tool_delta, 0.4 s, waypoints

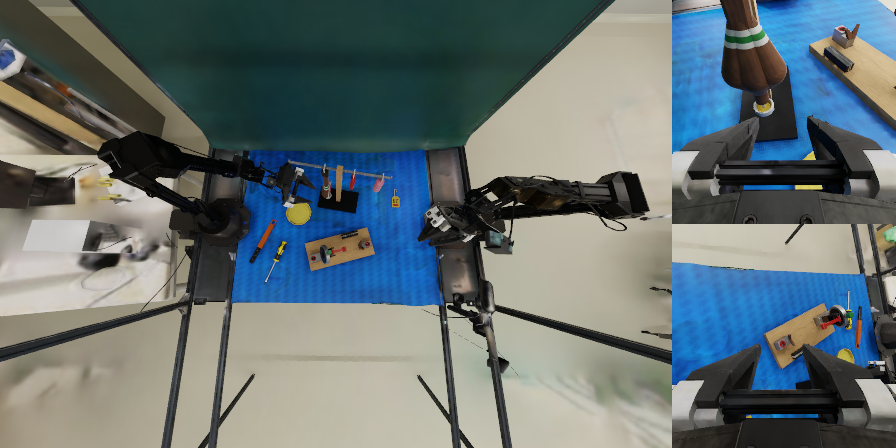R 261 533 59, -54 69 -48, -83 -51 20, 44. L -94 711 263, 88 44 -20, -24 3 -97, 47. Camera 802, 0 98 20, 100 0 0

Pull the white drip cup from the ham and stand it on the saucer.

R500500500500500500501 L487473521504497495501
